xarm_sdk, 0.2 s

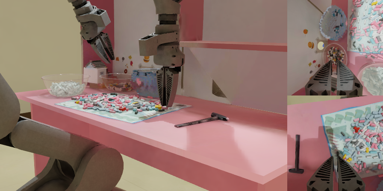R 498 -237 31, 0 0 -100, 11 99 0, 15. L 581 169 137, 50 -3 -86, -86 -12 -50, 19. Camera -276 -986 258, 66 73 -19, 74 -67 0
right.set_servo_cartesian([498.3, -236.8, 31.4, -179.7, 0.0, 173.9])
right.set_gripper_position(105)
left.set_servo_cartesian([580.9, 168.8, 137.0, -150.1, -4.7, -84.8])
left.set_gripper_position(132)

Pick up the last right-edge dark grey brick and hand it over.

right.set_servo_cartesian([497.8, -228.3, 31.3, -180.3, -0.5, 174.0])
right.set_gripper_position(101)
left.set_servo_cartesian([581.0, 168.9, 137.1, -150.1, -4.7, -84.8])
left.set_gripper_position(134)
